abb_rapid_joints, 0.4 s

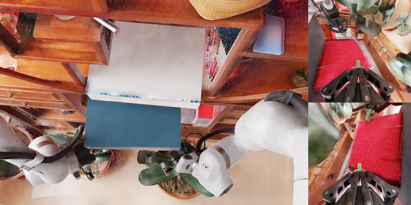R joints -7 98 15 -102 136 112 66, 381 -32 73, 61 68 -40, 27 29 92, 0. L joints 42 98 -14 -106 -99 127 -61, 334 170 70, 53 -75 -39, -24 32 -92, 0. Camera 164 -16 1291, 27 2 -96, 9 -100 0
T_ROB_R: MoveAbsJ [-7.1,97.7,14.7,-102.3,135.9,111.8,65.8], vmax, fine, tool0;
T_ROB_R: g_MoveTo 0.0;
T_ROB_L: MoveAbsJ [41.5,98.1,-13.9,-105.5,-98.6,126.9,-60.9], vmax, fine, tool0;
T_ROB_L: g_MoveTo 0.0;

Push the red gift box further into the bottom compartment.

T_ROB_R: MoveAbsJ [-4.3,98.3,15.7,-101.1,143.0,109.7,65.6], vmax, fine, tool0;
T_ROB_L: MoveAbsJ [39.7,97.9,-14.5,-103.8,-103.9,125.3,-61.7], vmax, fine, tool0;
T_ROB_L: g_MoveTo 0.4;
